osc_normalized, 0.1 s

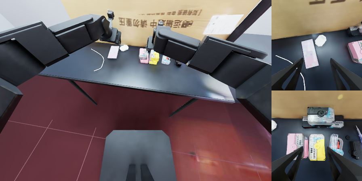R 718 -101 82, 55 -7 -83, -14 -99 -1, 67. L 762 159 111, 58 -18 -79, -31 -95 -1, 74. Base. Camera 218 26 426, 50 -1 -87, 0 -100 1

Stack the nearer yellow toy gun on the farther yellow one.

[-0.024, 0.010, 0.082, -0.006, 0.001, 0.008, -0.37, 0.000, 0.000, 0.000, 0.000, 0.000, 0.000, -0.52, 0.000, 0.000, 0.000]
